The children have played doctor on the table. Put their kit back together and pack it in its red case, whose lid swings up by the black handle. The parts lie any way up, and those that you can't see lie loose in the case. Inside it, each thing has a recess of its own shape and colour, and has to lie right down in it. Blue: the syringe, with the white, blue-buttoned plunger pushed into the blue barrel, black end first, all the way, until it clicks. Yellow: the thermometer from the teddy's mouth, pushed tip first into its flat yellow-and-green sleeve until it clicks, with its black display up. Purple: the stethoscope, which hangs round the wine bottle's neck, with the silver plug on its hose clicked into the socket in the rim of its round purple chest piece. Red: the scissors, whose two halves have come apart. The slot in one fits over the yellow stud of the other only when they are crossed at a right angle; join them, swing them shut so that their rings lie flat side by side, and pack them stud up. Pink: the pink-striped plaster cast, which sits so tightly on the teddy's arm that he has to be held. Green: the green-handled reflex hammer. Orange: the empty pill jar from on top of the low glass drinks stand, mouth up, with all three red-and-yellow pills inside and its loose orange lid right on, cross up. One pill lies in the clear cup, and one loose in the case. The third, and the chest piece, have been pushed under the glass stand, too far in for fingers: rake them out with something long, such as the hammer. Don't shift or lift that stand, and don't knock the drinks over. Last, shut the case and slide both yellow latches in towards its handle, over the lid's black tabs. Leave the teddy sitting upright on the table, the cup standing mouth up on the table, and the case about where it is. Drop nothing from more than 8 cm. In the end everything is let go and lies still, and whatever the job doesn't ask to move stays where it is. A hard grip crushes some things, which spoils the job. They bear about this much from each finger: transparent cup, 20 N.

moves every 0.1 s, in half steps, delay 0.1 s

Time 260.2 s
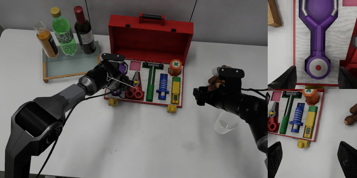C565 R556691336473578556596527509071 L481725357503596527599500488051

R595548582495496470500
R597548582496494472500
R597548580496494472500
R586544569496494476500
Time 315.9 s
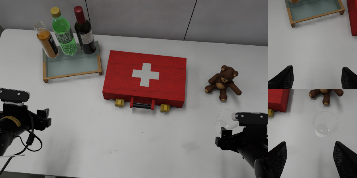C565 R569683301498579561600503499059 L429683316511579560599498485060

R511510489 L479514486494494505500
R507504493 L483512489494496503500
R504502498 L487508491494498503500
L494506495
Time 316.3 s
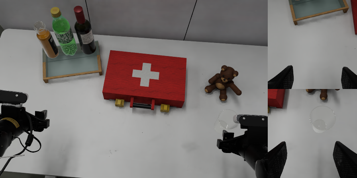C565 R571685300500580560600502498059 L427684315509580559599499487060

L500504496
hold
hold
hold
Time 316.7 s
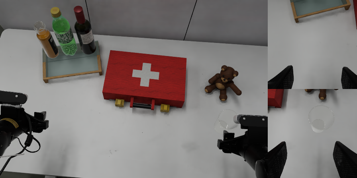C565 R571685300500580559600502497059 L426685314508581558599499487060

hold
hold
hold
hold
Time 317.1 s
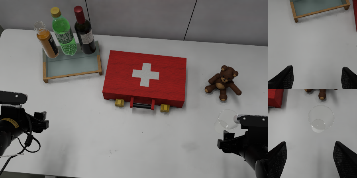C565 R571685300500580559600502497059 L426685314508581558599499487060

hold
hold
hold
hold
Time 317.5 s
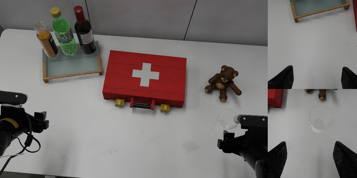C565 R571685300500580559600502497059 L426685314508581558599499487060

hold
hold
hold
hold
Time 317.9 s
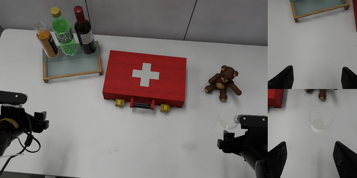C565 R571685300500580559600502497059 L426685314508581558599499487060

hold
hold
hold
hold
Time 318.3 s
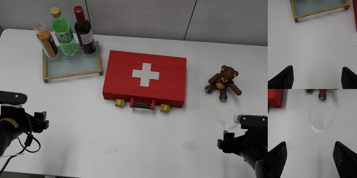C565 R571685300500580559600502497059 L426685314508581558599499487060

done
